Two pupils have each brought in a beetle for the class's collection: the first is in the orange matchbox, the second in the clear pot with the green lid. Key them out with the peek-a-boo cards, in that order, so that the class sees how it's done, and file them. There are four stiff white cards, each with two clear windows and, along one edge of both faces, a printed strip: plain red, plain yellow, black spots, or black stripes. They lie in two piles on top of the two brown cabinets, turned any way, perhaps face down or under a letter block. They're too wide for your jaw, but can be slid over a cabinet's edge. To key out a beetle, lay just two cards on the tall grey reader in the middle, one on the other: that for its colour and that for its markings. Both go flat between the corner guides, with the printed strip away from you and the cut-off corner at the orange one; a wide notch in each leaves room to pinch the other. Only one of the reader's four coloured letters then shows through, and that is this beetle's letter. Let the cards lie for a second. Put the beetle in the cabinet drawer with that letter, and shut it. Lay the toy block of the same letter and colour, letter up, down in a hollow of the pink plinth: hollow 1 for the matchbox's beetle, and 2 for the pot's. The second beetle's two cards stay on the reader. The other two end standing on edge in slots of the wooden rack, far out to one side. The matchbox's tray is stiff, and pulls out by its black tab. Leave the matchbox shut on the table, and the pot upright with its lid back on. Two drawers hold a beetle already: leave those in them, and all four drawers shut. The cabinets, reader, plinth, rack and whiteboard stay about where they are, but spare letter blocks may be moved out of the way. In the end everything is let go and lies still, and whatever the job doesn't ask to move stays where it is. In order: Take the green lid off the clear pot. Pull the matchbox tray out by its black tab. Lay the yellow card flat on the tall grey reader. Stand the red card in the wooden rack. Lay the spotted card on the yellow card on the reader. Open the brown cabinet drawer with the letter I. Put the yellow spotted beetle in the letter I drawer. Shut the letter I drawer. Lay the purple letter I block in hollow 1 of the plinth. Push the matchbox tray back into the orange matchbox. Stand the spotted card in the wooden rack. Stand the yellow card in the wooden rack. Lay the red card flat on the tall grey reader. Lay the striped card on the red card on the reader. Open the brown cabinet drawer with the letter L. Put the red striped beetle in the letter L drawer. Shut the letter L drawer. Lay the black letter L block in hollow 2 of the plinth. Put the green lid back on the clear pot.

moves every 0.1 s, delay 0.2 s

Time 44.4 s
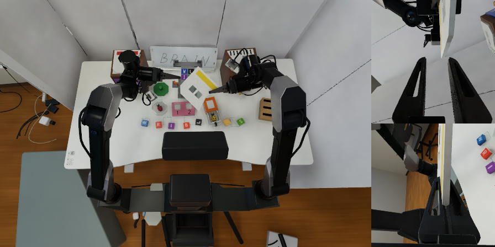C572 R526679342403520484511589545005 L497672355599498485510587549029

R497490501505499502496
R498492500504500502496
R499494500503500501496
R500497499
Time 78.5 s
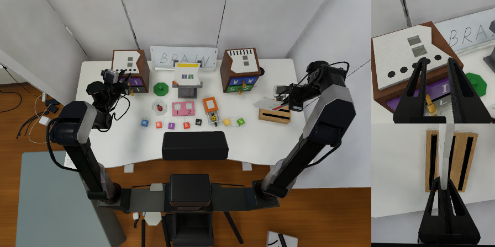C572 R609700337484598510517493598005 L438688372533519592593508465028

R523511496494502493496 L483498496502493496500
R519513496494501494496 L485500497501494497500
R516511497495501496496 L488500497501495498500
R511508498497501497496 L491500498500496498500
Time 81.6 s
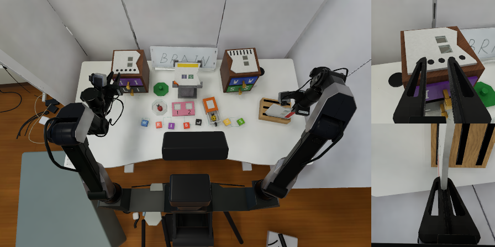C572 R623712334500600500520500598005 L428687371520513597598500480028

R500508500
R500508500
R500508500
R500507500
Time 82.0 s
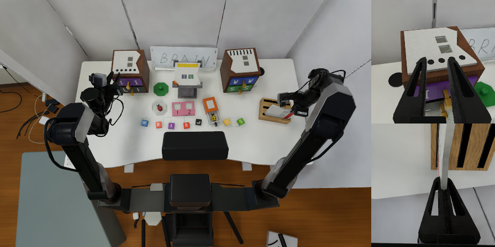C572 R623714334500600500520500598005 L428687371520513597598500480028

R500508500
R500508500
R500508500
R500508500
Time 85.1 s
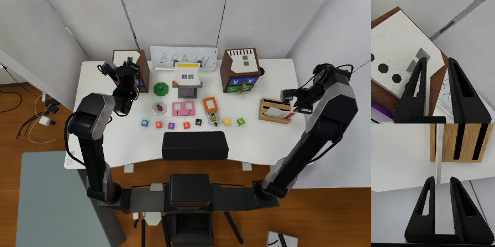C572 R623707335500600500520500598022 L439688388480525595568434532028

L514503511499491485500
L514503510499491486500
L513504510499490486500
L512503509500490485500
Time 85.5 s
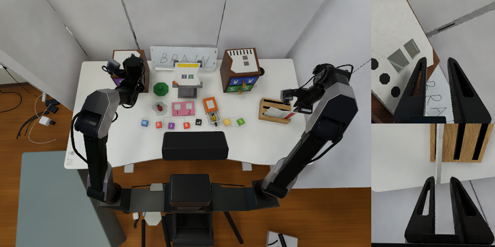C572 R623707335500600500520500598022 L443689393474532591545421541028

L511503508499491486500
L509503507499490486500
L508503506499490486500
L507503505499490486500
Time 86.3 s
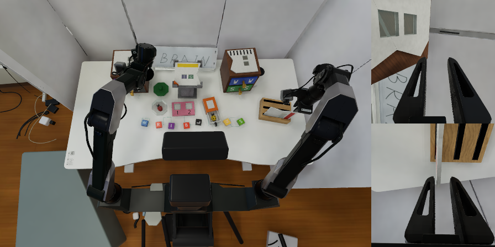C572 R623707335500600500520500598022 L447690397464547580491413548028

L502509501500498498500
L501511500499499499500
L501511499499499499500
L500511499499499498500
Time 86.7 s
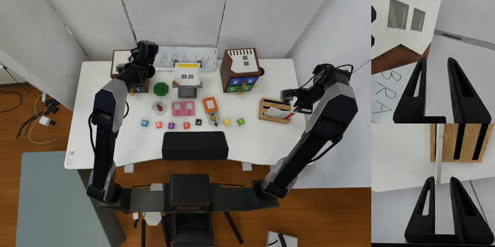C572 R623707335500600500520500598022 L448692398462551577479414547028

L500508499
L501505500
L502503500
L501503500
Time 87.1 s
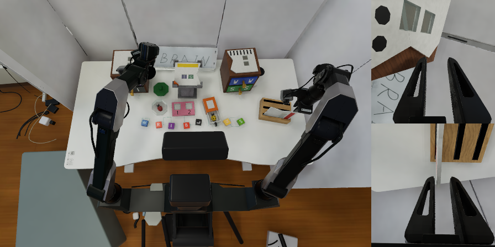C572 R623707335500600500520500598022 L448694397462553576477415547028

hold
hold
hold
hold
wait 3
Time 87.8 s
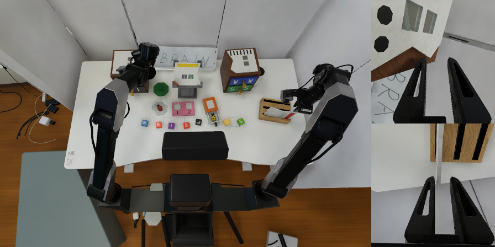C572 R623707335500600500520500598022 L448695397462553576477415547028

hold
L502504500
L504508500
L498507500
L492503500
L486499500
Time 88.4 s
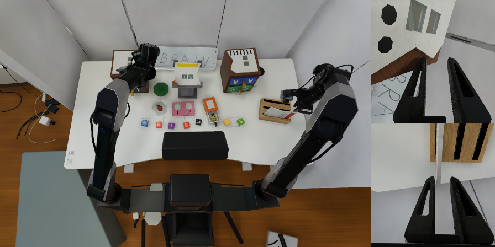C572 R623707335500600500520500598022 L448696398462553576476415547028

L481499500
L479499499
L481498499
L484498499
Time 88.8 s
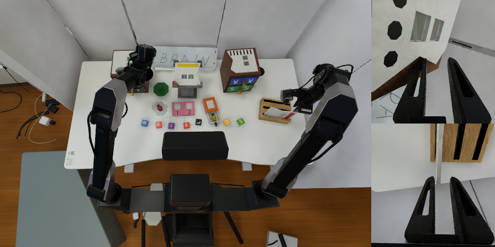C572 R623707335500600500520500598022 L444697398464553577476415547028

L490498500
L491498500
L490499500
L488499499
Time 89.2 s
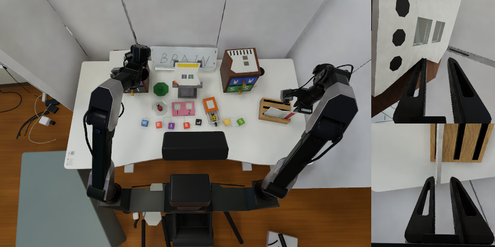C572 R623707335500600500520500598022 L441697398463553576476415547028

L487499499
L489499499
L492499500
L495499500
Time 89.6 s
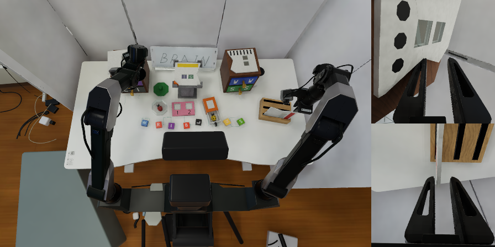C572 R623707335500600500520500598022 L438697398464553577475415547028

L497499500
L497498500
L497498500
L497499500
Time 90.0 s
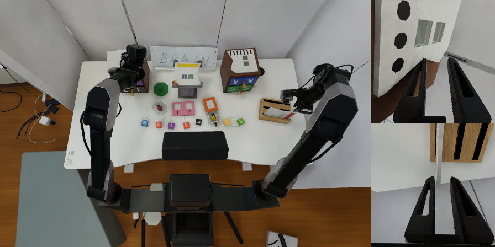C572 R623707335500600500520500598022 L437697398463553576476415547028

L498499500
hold
hold
hold
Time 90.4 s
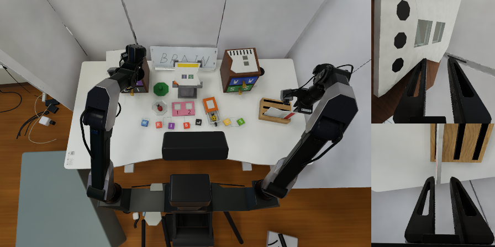C572 R623707335500600500520500598022 L437697398463553576476415547028

L502491500
L504482500
L495477509502508499500
L486476518504516498500
L481483513504510498500
L478486512505509498500
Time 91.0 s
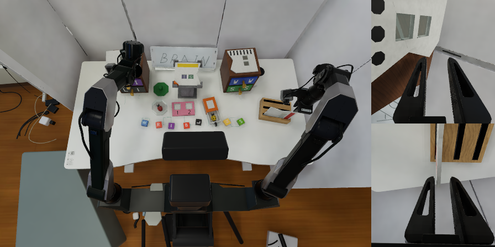C572 R623707335500600500520500598022 L435691401472553580483415550028

L481488517506516498500
L472490517509516498500
L467494515510515497500
L468500509510515497500
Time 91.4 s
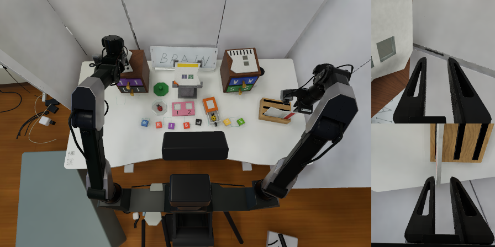C572 R623707335500600500520500598022 L428686406488547587489412546028

L467502507511514497500
L465509500510514496500
L465513496510515496500
L467517489509514497500
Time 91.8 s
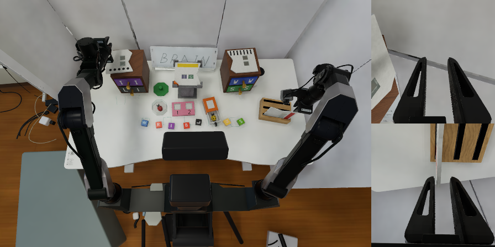C572 R623707335500600500520500598022 L417683410511532594494406532028

L470520484508514498500
L478522477508516498500
L483522473508516499500
L491525469506516500500
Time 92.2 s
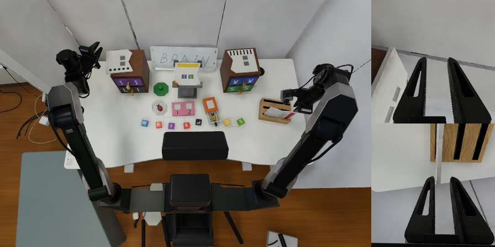C572 R623707335500600500520500598022 L406686405534517592497402519028

L497525467505516501500
L500519478502511500500
L504517479502510500500
L511516474503513501500
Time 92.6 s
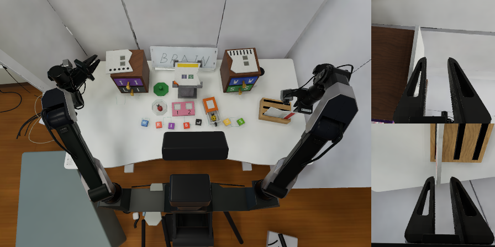C572 R623707335500600500520500598022 L403694394554508584501400509028

L511518474502512501500
L514516484501509500500
L517512494501506500500
L518509498500506499500
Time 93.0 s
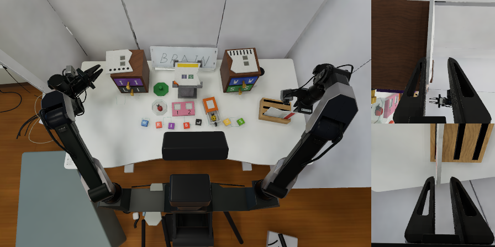C572 R623707335500600500520500598022 L406699385566506575504400505028

L518507498500506499500
L514505501500503500500
L511503504
L511501505
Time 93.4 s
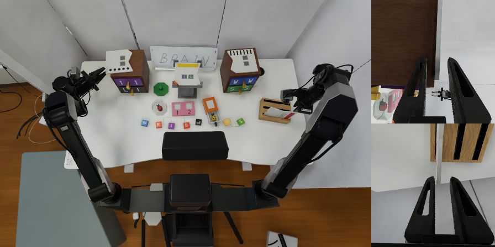C572 R623707335500600500520500598022 L410701384570505571504400503028

L510500506
L510500506
L509501505
L507501503
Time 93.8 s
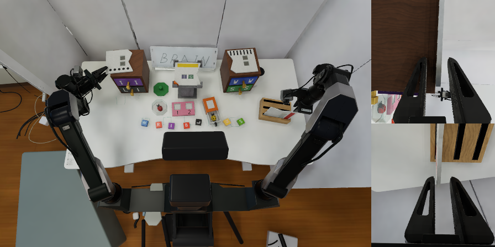C572 R623707335500600500520500598022 L413701386570505571504400503028

L505501501
L504501500
L504501500
L504501500
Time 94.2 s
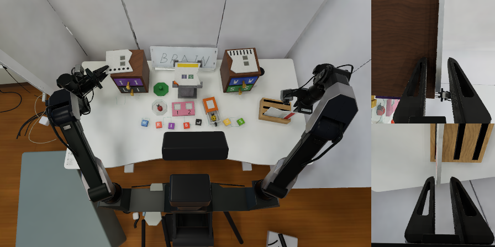C572 R623707335500600500520500598022 L414701386571505571504400503028

L504501500
L503501500
hold
hold
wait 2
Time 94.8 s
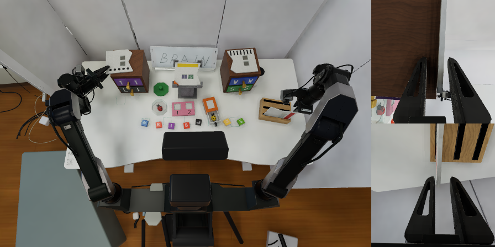C572 R623707335500600500520500598022 L415702387571506570504400504028

R500500500500500500507 L500499500500500500472
R500500500500500500507 L500500500500500500472
L500499500500500500486
L500505499498500499495
L500505499498500499495
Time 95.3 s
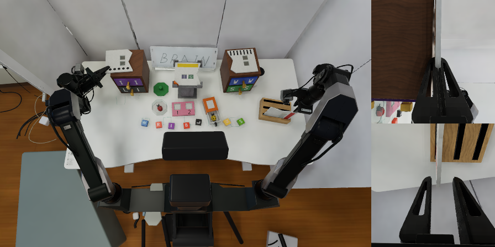C572 R623707335500600500520500598028 L415700387571504570505400501006

L500505499498500499495
R492497507502504500500 L500495499
R484494515504508501500 L499484499
R476491521506510502500 L507475499501498503495
R471489524506512503500 L514467499505496507495
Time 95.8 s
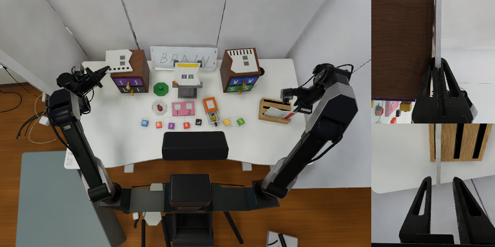C572 R622706337500600502527498596028 L415699387571506570504400504006

R475489520505509503500 L516467499506496507496
R475489518505509503500 L523467499509497510496
R472488518505512504500 L527468501511496513496
R472489516505509504500 L528470500511498511496
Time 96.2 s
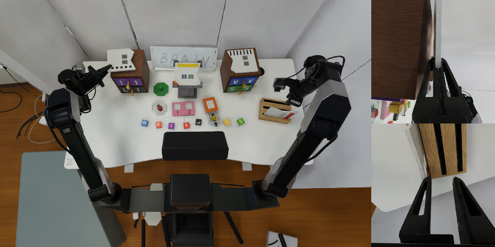C572 R612702345497599510544493589028 L420696387565512575513401505005

R472488515505508505500 L528471499512499511496
R469486515504511506500 L528474499512497513496
R471487514504509505500 L527476499510498512496
R470487512504508506500 L528475498511499511496
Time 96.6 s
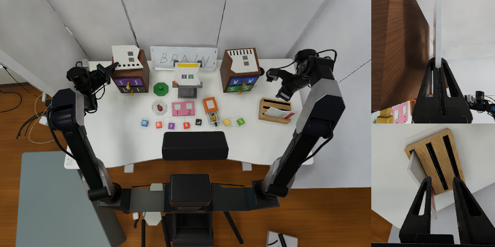C572 R602698350492598516557491581028 L428693387560515579527404498005

R468486512503511507500 L527474498512498512496
R470486511503509506500 L526476497512499511496
R469486509503508507500 L526475496512500511496
R467486507502510509500 L526476496512499512496
